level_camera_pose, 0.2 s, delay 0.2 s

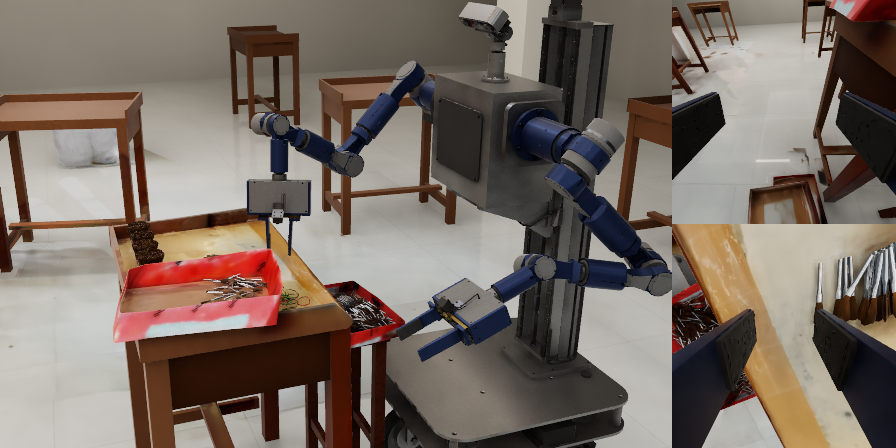R -140 721 1792, -1 98 -18, -100 -1 2, 44. L 151 731 1340, -87 37 -33, -34 4 94, 86. Camera 759, 0 34 94, 100 0 0
R465680698499598482400499502044 L538683585413537467466504594086

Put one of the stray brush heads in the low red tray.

R457679690500598482400500501044
